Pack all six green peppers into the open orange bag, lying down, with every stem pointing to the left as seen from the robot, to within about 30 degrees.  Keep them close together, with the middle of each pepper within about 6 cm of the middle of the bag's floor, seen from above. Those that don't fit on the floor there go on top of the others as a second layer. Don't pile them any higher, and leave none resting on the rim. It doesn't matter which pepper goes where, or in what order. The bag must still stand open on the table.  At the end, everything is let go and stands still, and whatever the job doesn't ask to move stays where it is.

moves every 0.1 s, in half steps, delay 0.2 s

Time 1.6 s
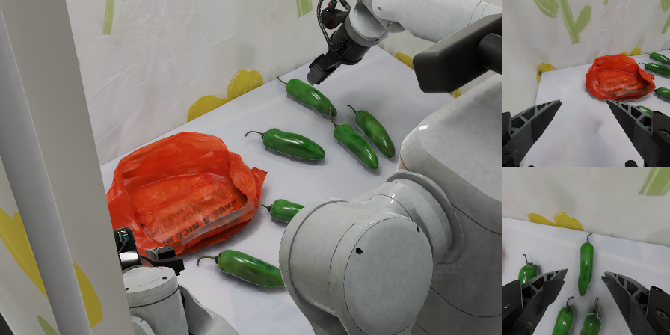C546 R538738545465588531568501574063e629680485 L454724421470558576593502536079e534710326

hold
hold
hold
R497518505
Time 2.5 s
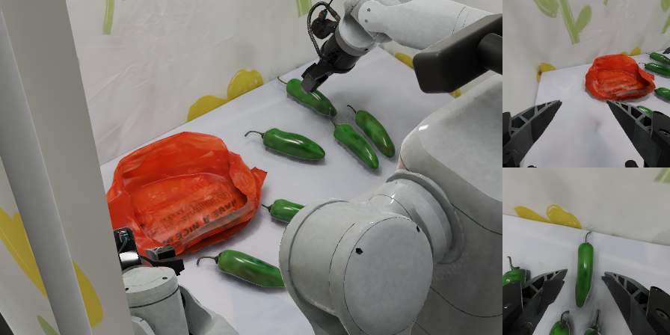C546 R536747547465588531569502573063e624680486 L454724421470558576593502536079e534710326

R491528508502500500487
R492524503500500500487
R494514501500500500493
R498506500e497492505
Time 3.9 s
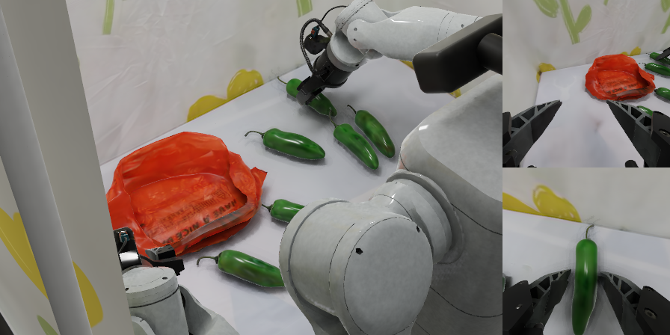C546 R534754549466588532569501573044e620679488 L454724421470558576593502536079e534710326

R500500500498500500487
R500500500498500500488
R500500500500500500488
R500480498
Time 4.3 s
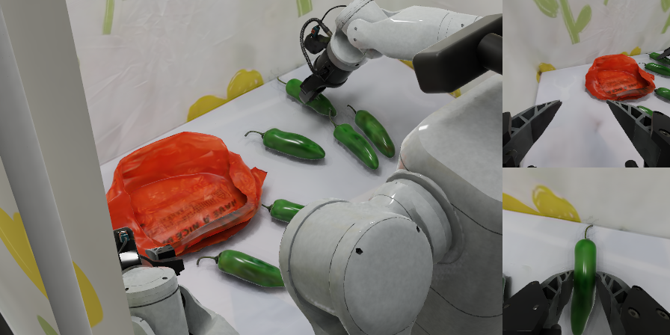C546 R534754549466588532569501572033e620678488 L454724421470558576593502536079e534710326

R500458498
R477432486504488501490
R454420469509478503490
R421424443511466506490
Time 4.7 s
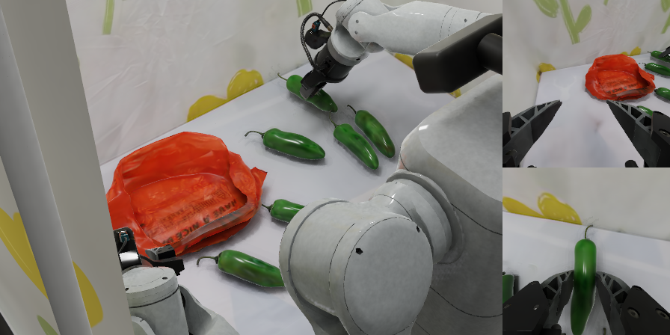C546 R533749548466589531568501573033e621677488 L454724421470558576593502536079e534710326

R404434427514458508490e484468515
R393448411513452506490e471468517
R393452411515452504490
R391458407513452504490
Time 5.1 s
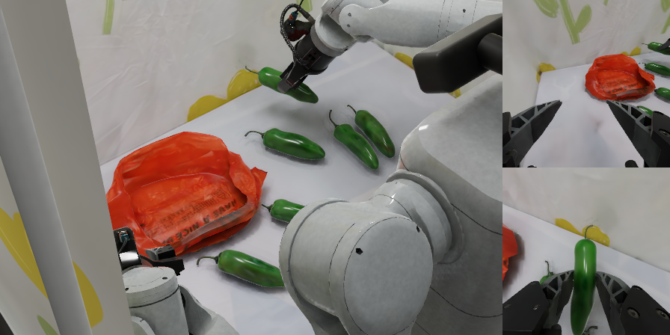C546 R518736536455585528548496588032e619672491 L454724421470558576593502536079e534710326

R390462405511452502490
R390468403512452498490
R390470405515452495490
R394480403517450493490
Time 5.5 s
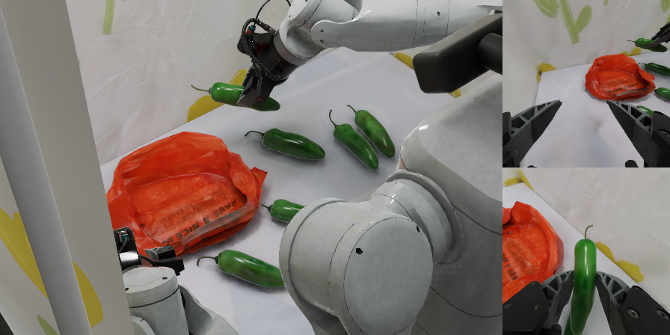C546 R493727515445582516511487599032e605667493 L454724421470558576593502536079e534710326

R394486405519450491490
R410506416519458491490
R423520428519466491490
R454534455513480494490
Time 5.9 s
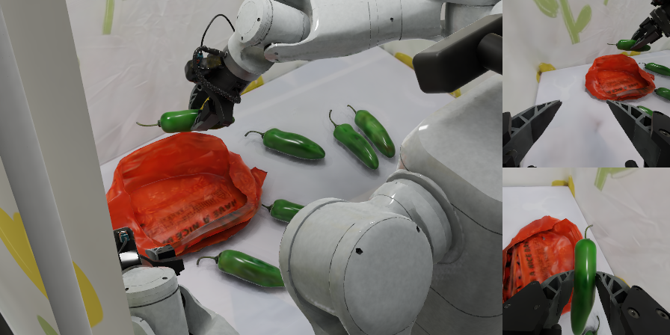C546 R473725495445583508476475594032e587661491 L454724421470558576593502536079e534710326

R476536476508490497490
R495526497e485496495
R500510498e493492497
R499498504
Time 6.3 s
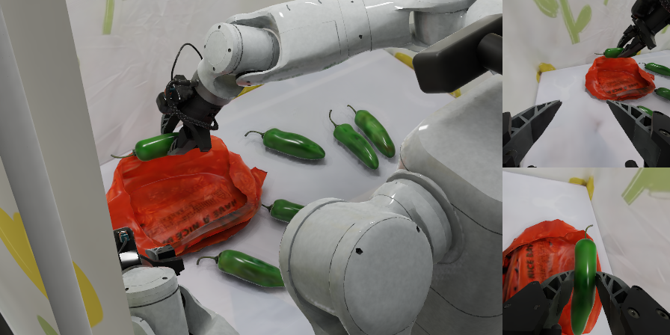C546 R467732488448585507466471590032e577660487 L454724421470558576593502536079e534710326

R498498502
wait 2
R496522499500496500490
R495544497500494502490
R499570492500492500490
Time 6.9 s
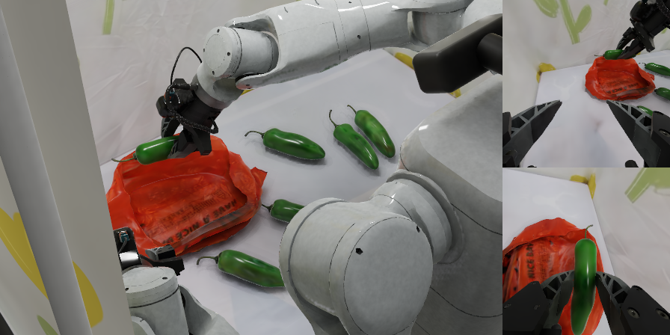C546 R466732489447584508465470589032e576660487 L454724421470558576593502536079e534710326

R499580492500492498490
R501570492
R501558496
R501542496
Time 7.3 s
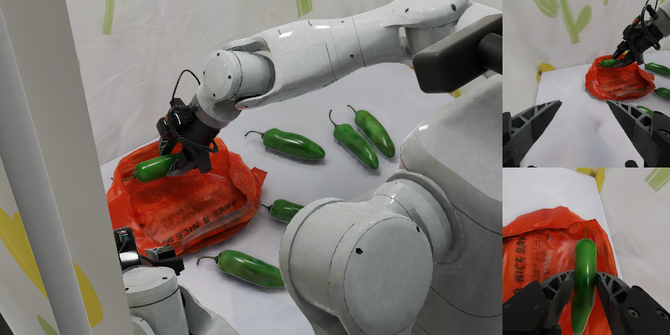C546 R465746488447584505461470587032e573665484 L454724421470558576593502536079e534710326

R502534498
R500518498
R502508498
hold
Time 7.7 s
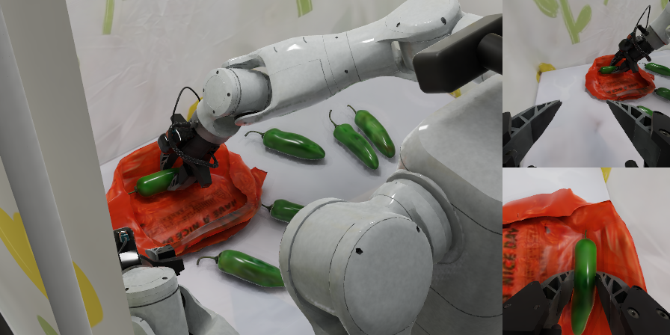C546 R465752488447585505461470587032e572668483 L454724421470558576593502536079e534710326

hold
R500502498500500500514
R500502498500500500506
hold
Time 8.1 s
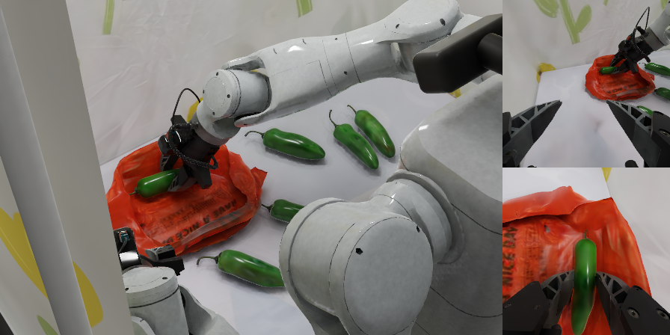C546 R465752488447585505461470587034e572668482 L454724421470558576593502536079e534710326

hold
hold
hold
hold
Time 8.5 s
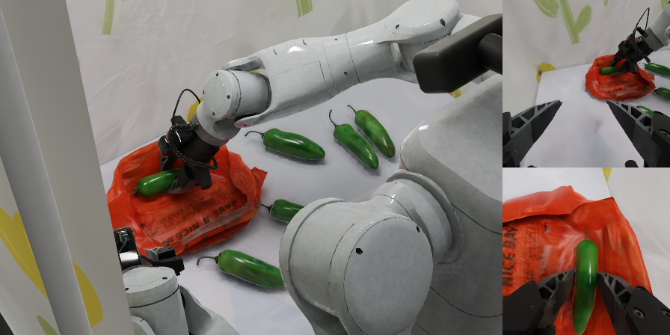C546 R465753488447585505461470587038e572668483 L454724421470558576593502536079e534710326

R506482499
R510466500
R516436501496502503500
R521418503492502503500
R559410500479514506518
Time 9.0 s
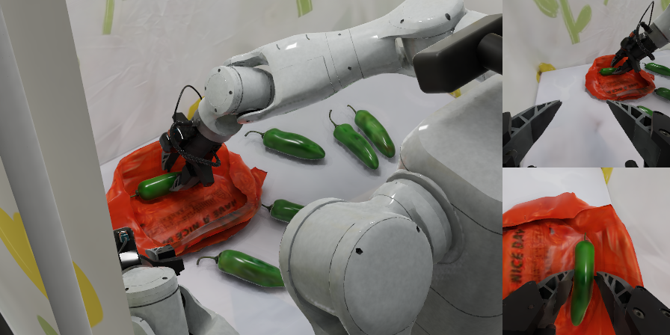C546 R466748487447585505461471587038e575666485 L454724421470558576593502536079e534710326

R599414495465526506518
R629440506465540508510
R640464514468550505500
R647488519476554500500
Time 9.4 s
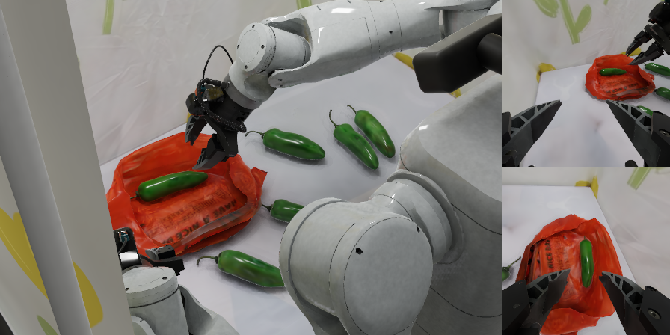C546 R484730487443582498479488597055e597664492 L454724421470558576593502536079e534710326

R646496532484558499500
R645504540491558493500
R644508548494558489500
R639510553495560485500
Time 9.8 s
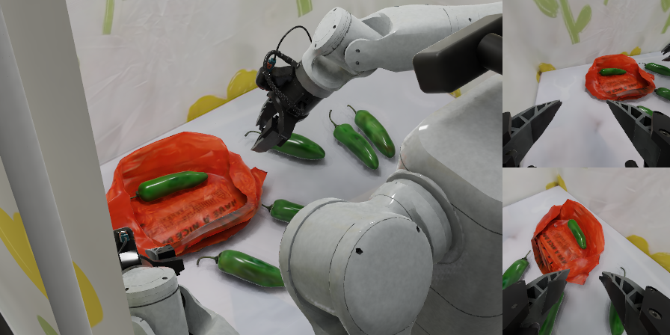C546 R514729494446584511522501598055e624668490 L454724421470558576593502536079e534710326

R636514560497560480500
R633516564496560476500
R632516569496562474500
R615516565494558477500
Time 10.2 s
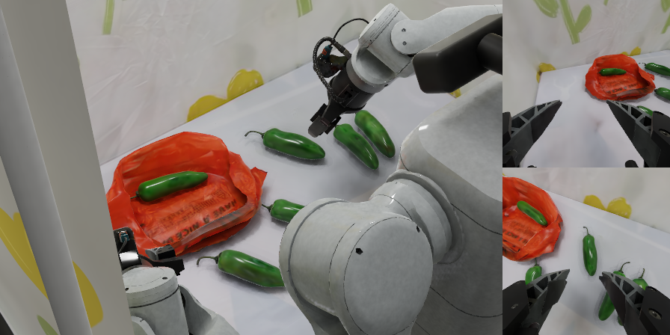C546 R542732505468590528562498579055e639665486 L454724421470558576593502536079e534710326

R602518562492552479500
R573518544495538485500
R548518530496526490500e504506497
R522512512497512496500
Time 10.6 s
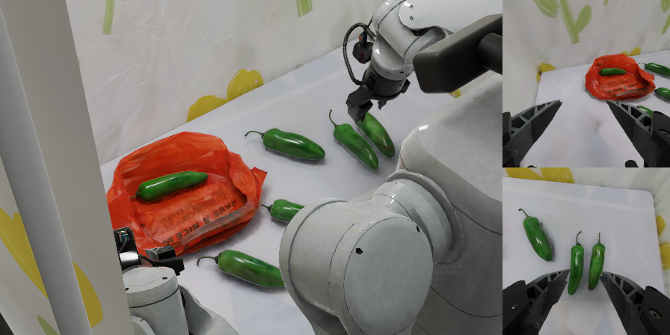C546 R561735516491595531583490554055e643663485 L454724421470558576593502536079e534710326

R507506505
hold
hold
hold
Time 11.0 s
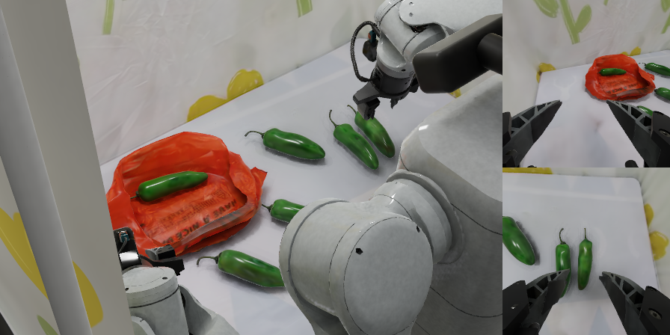C546 R565737518496595530587488547055e643663485 L454724421470558576593502536079e534710326

R497516507501502504485
R496534511501502504485
R500552512501502504491
R498560513
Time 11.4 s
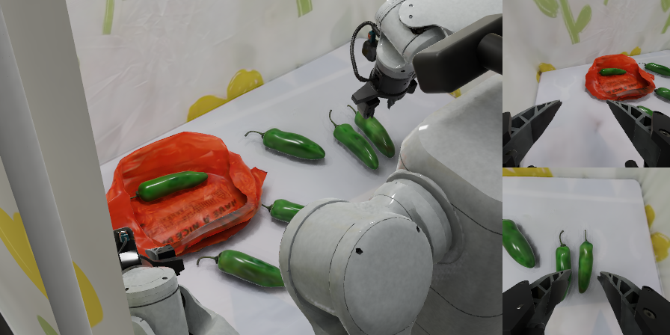C546 R565739520495595531588489547046e643664485 L454724421470558576593502536079e534710326

R501556508
R499544504
R499534504
R501528504
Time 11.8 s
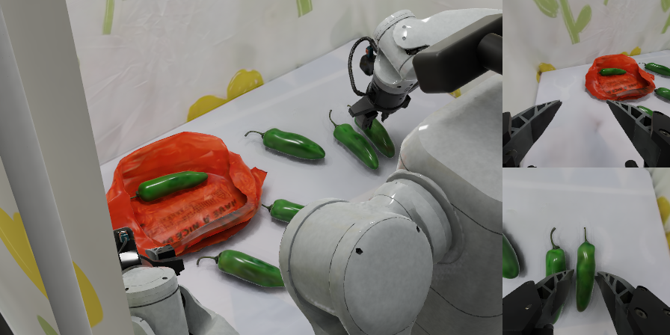C546 R564749522493595532588491546041e642667485 L454724421470558576593502536079e534710326

R500516502
R500506498
R500500498
hold
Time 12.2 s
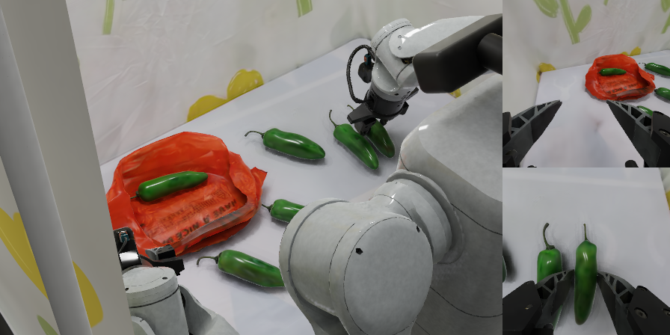C546 R564754523494595532588491546041e640669485 L454724421470558576593502536079e534710326

hold
R500500498500500502480
R500500498500500502480
R502500500500502500487
R502500500500502500489
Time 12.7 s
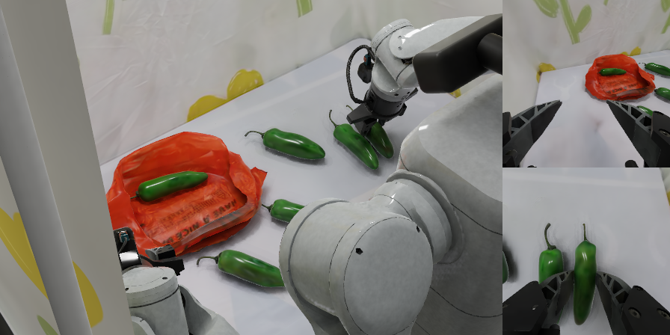C546 R564754523493595532588491546033e640669485 L454724421470558576593502536079e534710326

R500500500500500500489
R500500500500500500489
R500480500
R500460500
R482428499503494504490
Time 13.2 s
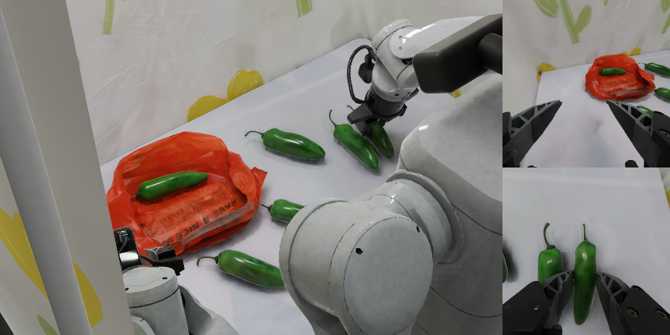C546 R564753522494595531589491546032e641668485 L454724421470558576593502536079e534710326

R466408494505490505490
R427410478508474513490
R394422463511458518490
R375442448509450517490
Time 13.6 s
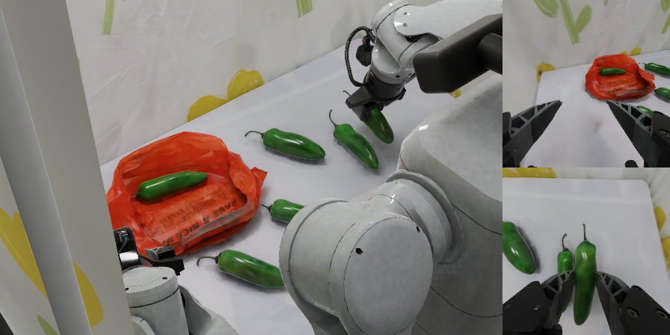C546 R559740521489594532586492551032e641665485 L454724421470558576593502536079e534710326

R370456443507448515490
R368470442506444511490
R368476442506442509490e422528518
R370484439505442503490
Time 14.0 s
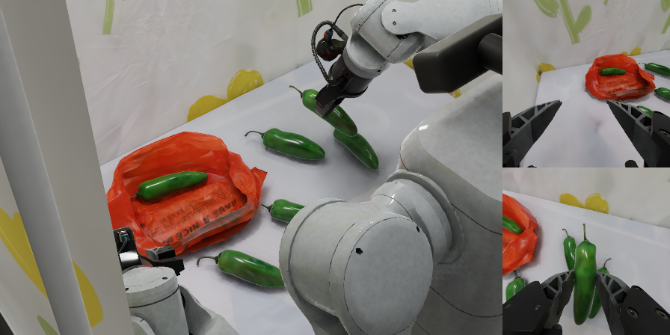C546 R532729509466589529558496581032e631668489 L454724421470558576593502536079e534710326

R371488437506444499490
R369492437509442494490
R371496437512442490490e364416524
R375498448522442488490
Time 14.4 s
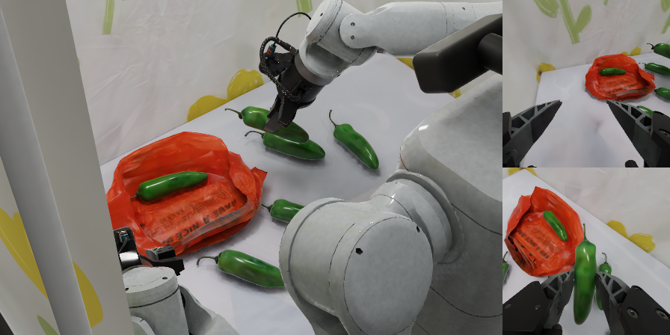C546 R505727495456589514518494598032e610668492 L454724421470558576593502536079e534710326

R373500447526442487490
R391510446524448488490e362432467
R403510454523456490490e379434456
R435514477519470493490
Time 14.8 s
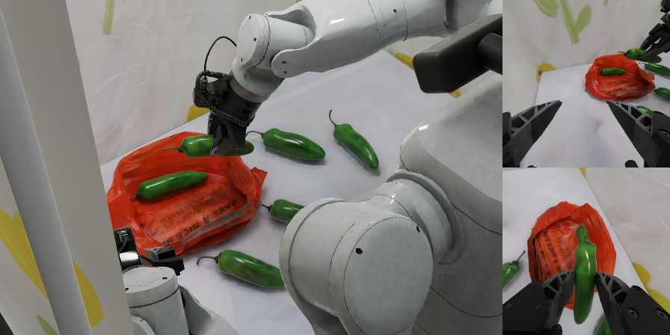C546 R484729484459591510481481596032e587657492 L454724421470558576593502536079e534710326

R457516485514482498490
R483512497506492499490
R493502497e488486492
R497498505e493486497
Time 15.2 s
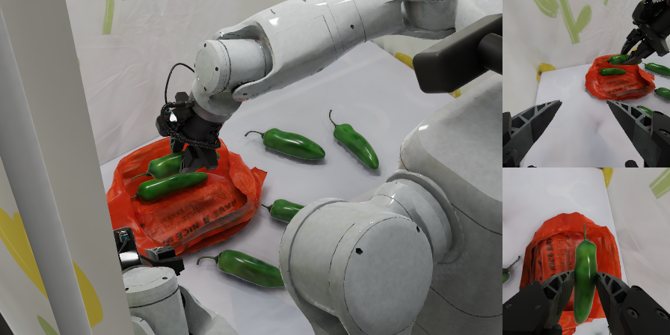C546 R472732478460591511461472588032e570649485 L454724421470558576593502536079e534710326

R497496505
hold
hold
hold
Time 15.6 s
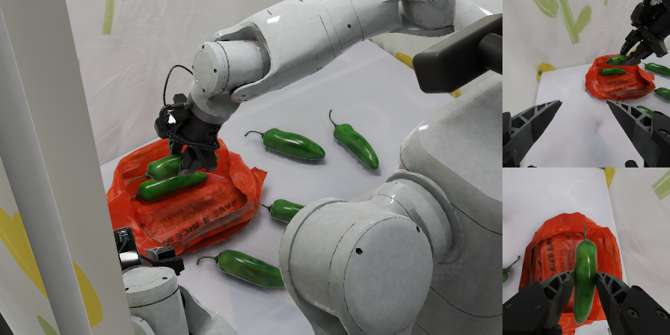C546 R471732479460591512461472588032e569648484 L454724421470558576593502536079e534710326

hold
R498522500
R496544499502502500490
R497568496
R495578495502502500490
R499570496
R501558494e481518485
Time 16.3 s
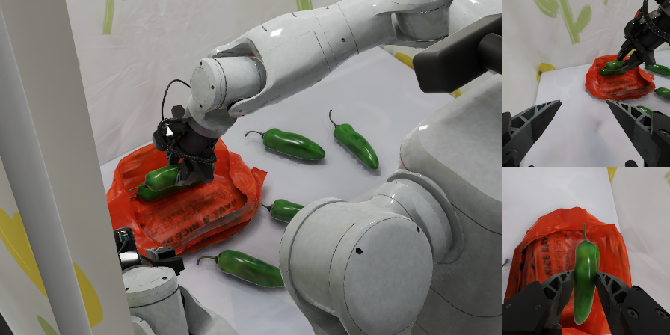C546 R470742479460590514463470588032e567653482 L454724421470558576593502536079e534710326

R500542498e483506487
R500530502
R500516500
R502508498
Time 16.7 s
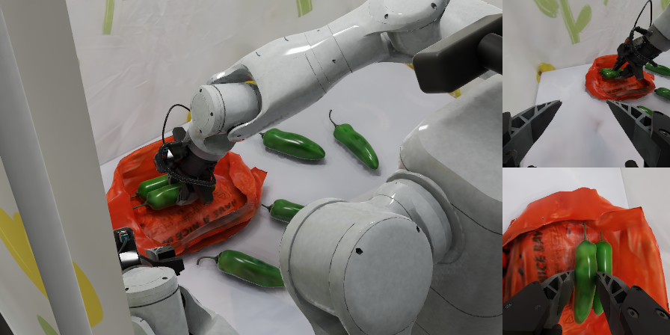C546 R469751478460591514463470588032e564657480 L454724421470558576593502536079e534710326

hold
hold
R502502500500500500514
R502502500500500500506
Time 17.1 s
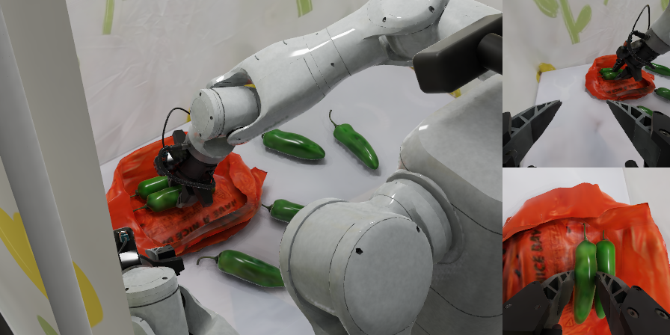C546 R469752478460591514463470588032e564657480 L454724421470558576593502536079e534710326

hold
hold
hold
hold
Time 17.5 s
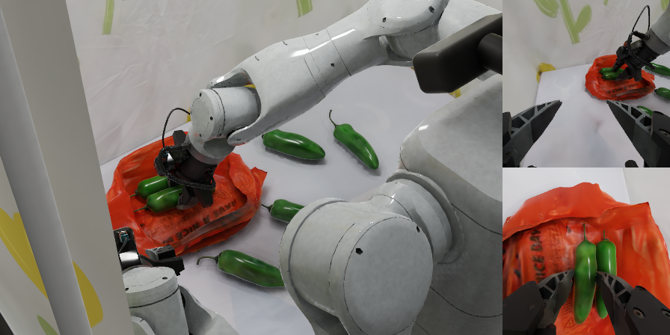C546 R469752478460591514463470588038e564658480 L454724421470558576593502536079e534710326

hold
R498492502
R498482502
R497480507
R495484509
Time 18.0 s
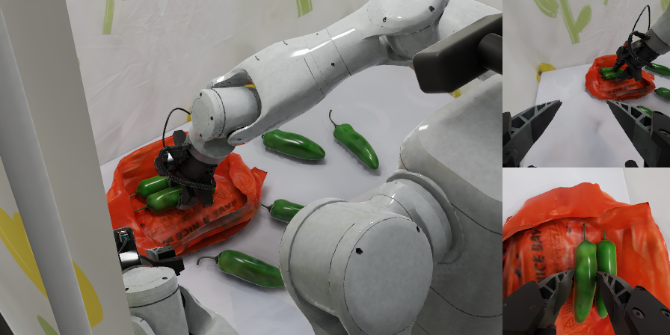C546 R470751479460591514462470588038e564657480 L454724421470558576593502536079e534710326

R497476507
R497464507e498466502
R511440506494504501500e517452517
R525422514494506501500
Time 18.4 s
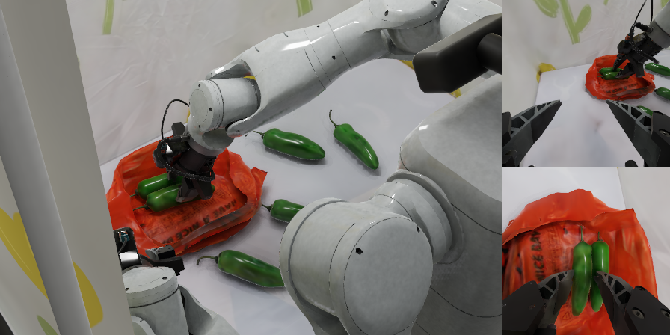C546 R469748480460591514463470588038e565654481 L454724421470558576593502536079e534710326

R566422531487522506519
R600432539480536512519
R628456549477548510510
R634472546477554510500
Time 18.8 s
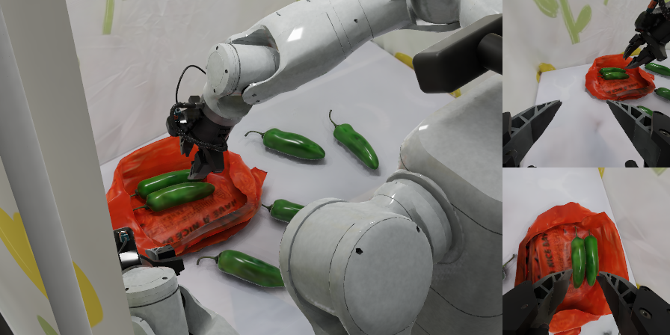C546 R482733485459591511478478595055e580648489 L454724421470558576593502536079e534710326

R639490543481556509500
R639496543487558506500e637506507
R641504541490560502500e623502495
R642506545493560497500
